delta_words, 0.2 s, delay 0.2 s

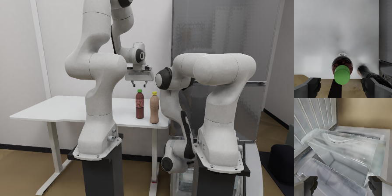R 269 747 987, 58 52 63, -80 51 32, 78. L -53 277 1238, 0 100 0, 99 0 -15, 62. Camera 937, 0 28 96, 100 0 0

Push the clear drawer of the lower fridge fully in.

R right 8 down 37 away 41 tipaway 2 ccw 9 tipright 3 open 1 L right 0 tipaway 0 open 1
